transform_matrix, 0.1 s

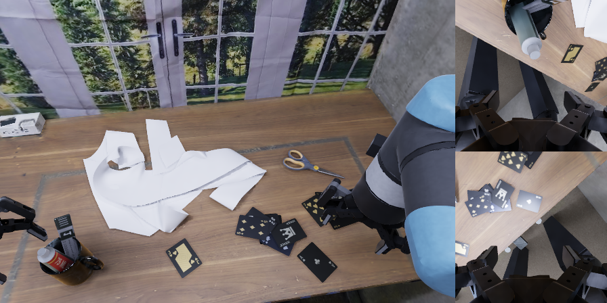R 327 -247 305, -1 2 -100, -68 -73 -1, 85. L 393 336 251, -27 -51 -82, 64 -73 24, 85. Camera 163 -4 775, 62 -10 -78, -15 -99 0
right matrix: 0.729 -0.685 -0.012 0.327 -0.684 -0.729 0.023 -0.247 -0.025 -0.009 -1.000 0.305; gripper: 0.085
left matrix: 0.717 0.642 -0.271 0.393 0.461 -0.728 -0.507 0.336 -0.523 0.239 -0.818 0.251; gripper: 0.085

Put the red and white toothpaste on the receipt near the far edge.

right matrix: 0.729 -0.685 -0.013 0.327 -0.684 -0.729 0.023 -0.247 -0.025 -0.009 -1.000 0.304
left matrix: 0.279 0.944 -0.175 0.427 0.621 -0.316 -0.717 0.411 -0.733 0.092 -0.674 0.217
